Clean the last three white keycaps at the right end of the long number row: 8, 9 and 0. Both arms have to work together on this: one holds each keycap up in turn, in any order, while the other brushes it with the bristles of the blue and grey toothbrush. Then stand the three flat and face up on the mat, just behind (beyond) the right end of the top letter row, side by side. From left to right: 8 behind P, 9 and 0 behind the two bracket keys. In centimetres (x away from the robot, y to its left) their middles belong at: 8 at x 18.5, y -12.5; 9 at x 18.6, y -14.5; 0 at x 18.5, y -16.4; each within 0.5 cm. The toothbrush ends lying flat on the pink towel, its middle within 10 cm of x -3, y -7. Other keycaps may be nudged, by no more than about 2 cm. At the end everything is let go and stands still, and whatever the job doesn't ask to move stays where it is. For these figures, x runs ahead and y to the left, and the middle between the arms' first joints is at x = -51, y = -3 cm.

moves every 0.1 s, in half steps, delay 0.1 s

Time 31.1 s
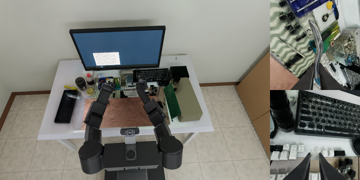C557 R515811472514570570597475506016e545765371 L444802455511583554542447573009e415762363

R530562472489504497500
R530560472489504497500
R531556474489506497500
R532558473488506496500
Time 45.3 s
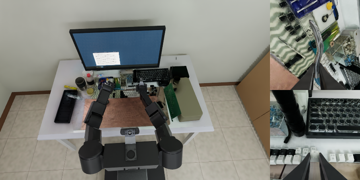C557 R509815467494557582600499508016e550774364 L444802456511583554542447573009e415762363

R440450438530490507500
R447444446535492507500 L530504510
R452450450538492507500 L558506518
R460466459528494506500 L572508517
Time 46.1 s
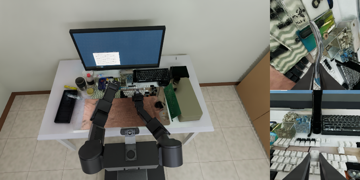C557 R499809449488525596599500513016e553790346 L459803460511583555542446573009e426760367

R472474482521498503500 L540502503
R472472485518498503500 L537502503
R467476485513496506500 L534502502
R471474495509496506500 L529500498
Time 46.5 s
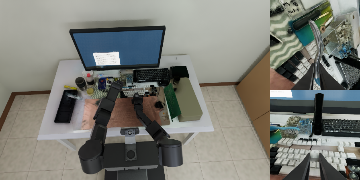C557 R498809445488514598599499513016e553793342 L465803460511583555542446573009e431760368

R477474505505496504500 L526500496
R481470512505498504500 L524498497
R482470513 L527498495
R482470516 L529498494
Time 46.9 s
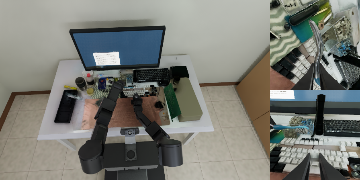C557 R497809445487514598599499513016e552793341 L467803460511583554542447574009e433760369

R482468516 L526498496
R484472512 L521500496
R486478508e498490515 L517500497
R486480508e497490514 L512500497
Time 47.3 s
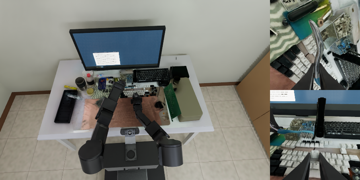C557 R496807446487514598599500513016e552792343 L469803460511583554542447574009e434760369

R485478510 L514502496
R493478511 L512502497
R495484508 L507498500
R498492504 L502500499
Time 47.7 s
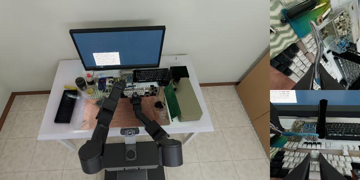C557 R495805447486512598599500514016e552792344 L470803460511583554542447573009e435760369

R497496502
R497498502
R497498502
R497500499
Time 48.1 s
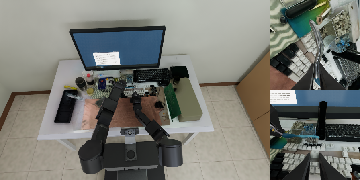C557 R495804447486512598599500514016e552792344 L470802460511583554542446573009e435760369

hold
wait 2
L494512490
L491520482
L489522479
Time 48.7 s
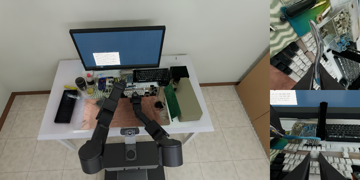C557 R495804447486511598599500514016e551792344 L472804458512583554542446573009e435761368

L478518483
L484514486
R504498502 L496516486
R504498502 L510516486
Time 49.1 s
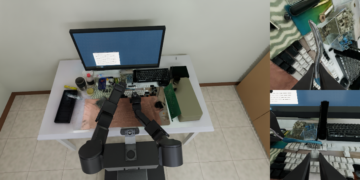C557 R494805447486512598599500515016e551792344 L470804457511582556542445572009e434765366

R504498502 L520516487
R504498502 L524514490
L528510492
L514512492
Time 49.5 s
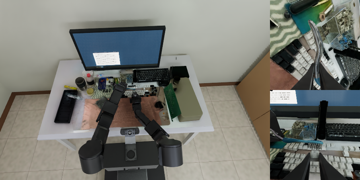C557 R494805447486512598599500514016e551792344 L473803456511582556542445572009e435765365

L499516491
L481518493
L471522495
R501496502 L466520498
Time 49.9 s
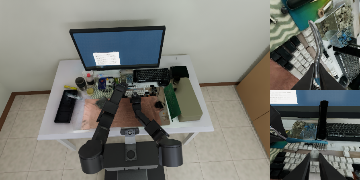C557 R494805447485512598599500515016e551792344 L473804456513582556542444572009e435765366

R503496501 L465518501e473490502
L481516496e482494502
L489514493497500507491
L508514490496500505491
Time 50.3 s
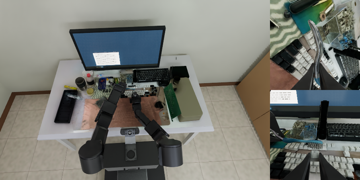C557 R494805447486512598599500514016e551792344 L471804456513582556541444572009e433764366

L519512488
L525510491
L529506494
L518512491
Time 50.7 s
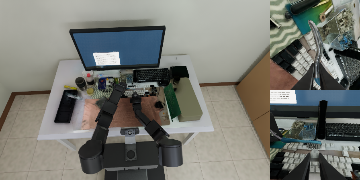C557 R495805447487512598599500513016e551792344 L472803456511582557542445572009e434764366

R496498500 L503516489
R496498500 L483520492
R496498500 L472522494
L472522494
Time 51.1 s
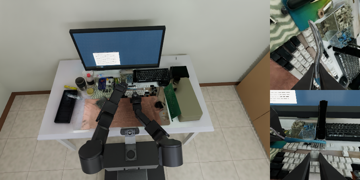C557 R494805447486512598599500514016e552792344 L473803456513582556541444572009e434764366

L472520496496500505491
L473518498
L481518496
L489516493496498505491
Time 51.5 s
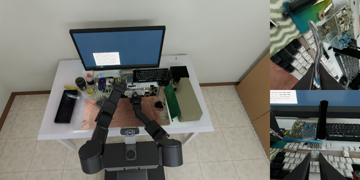C557 R494805447486512598599500514016e552792344 L471804456513582556542444572009e433764366

L494516490
L501516490
L508516490
L510518489
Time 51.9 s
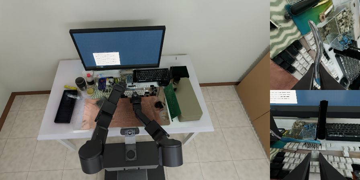C557 R495805447486512598599500514016e552792344 L470804456511582556542445572009e433764366

L513516490e499498503
L508516490e497498502
L497516492
R496498498 L496516493
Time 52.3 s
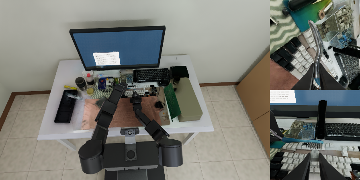C557 R495805447487513598599500513016e552791344 L473804456512582556541444572009e433764366

L497516492
L496516493
L495516492
L496516493
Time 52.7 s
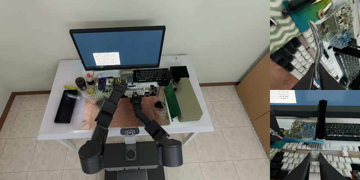C557 R495805447487513598599500513016e552792344 L473803456512582556542445572009e433764366

L494516494
L494514494
R498496501 L494512494
R498494501 L495512496
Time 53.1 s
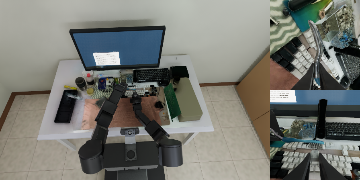C557 R495806447487513598599500513016e551792344 L473804456511582556543445572009e433763367

R498494501 L495510496
R498494501 L495510496
R498494501 L495510496
R498494501 L495510496
R498494501 L495510496
R498494501 L495510496
R498494501 L495510496
R498494501 L495510496
R498494501 L495510496
R498496501 L488502507
R498496501 L482494521
R500496504496500498500 L452498525
R507502507490502495500 L427502522
R512514504491502494500 L427502515
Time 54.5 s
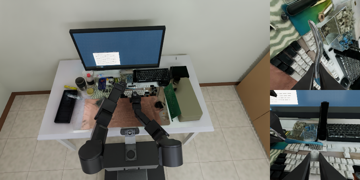C557 R493802448485514598599501515016e551790346 L465805459512583554543447573009e430760368

R527524514481506488500 L430500508
R535536518466510483500 L450486507
R542544521461510479500 L457468510508500497491
R542554521460510478500 L455460511511500498491
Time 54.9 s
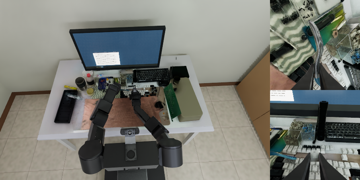C557 R494799453490532594599497511016e550785353 L453809457509586551542451576009e422760366

R550560523461512475500 L463452509512502497491
R555570525458512474500 L467450504511504498491
R556576529456512475500 L473448502511504498491
R560576536456514475500 L477446505512502497491
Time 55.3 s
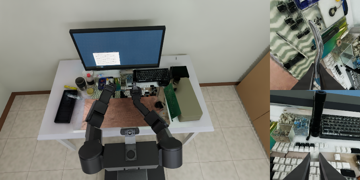C557 R500801461500552586599487508016e548775363 L445807454508586551542451576010e416761364

R563582541454514475500 L496452509512502497491
R555586536456514478500 L506458513511502495491
R554582518466514483500 L512462516511504495491
R556590503470512486500 L511462517511502495491
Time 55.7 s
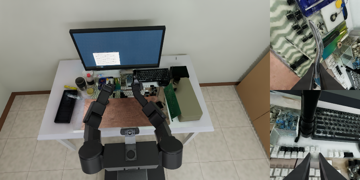C557 R503802471508563577598479507016e544765371 L444806453509586551543451576010e414761363

R559594496471510487500 L508462516510502496491
R562594494474512488500 L508462516510502496491
R554580485480510491500 L503466517508500497491
R547576473484508493500 L500476512506500499491
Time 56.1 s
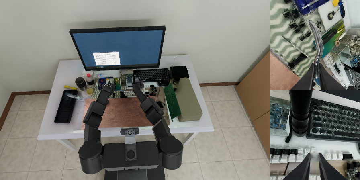C557 R507807474513569572597475507016e539759374 L445804454510584553543448574010e413761363

R541576467485508495500 L499482510
R543578466485508495500 L499488506
R540580466486506497500 L499494503
R540578466486506497500
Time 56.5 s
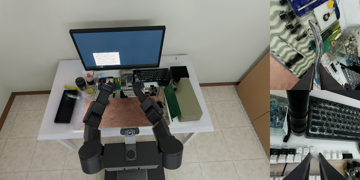C557 R507809473513569571597475507016e539759374 L445803455510583554543447573009e413760363

R543580464485508495500
R542570469486508497500
R540562473488506496500
R540560473488506496500
